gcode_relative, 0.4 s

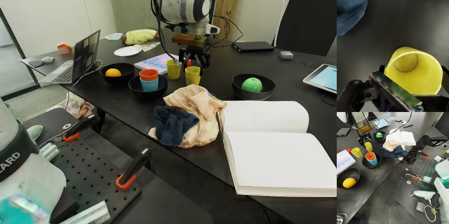R 700 112 70, -3 0 -100, -14 99 1, 78. Camera 47 -307 419, 60 53 -60, 65 -76 -2

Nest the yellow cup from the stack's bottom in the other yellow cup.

G91 G1 X-0.2 Y0.1 Z1.1 A-0.2 B0.1 C0.0 S38.7
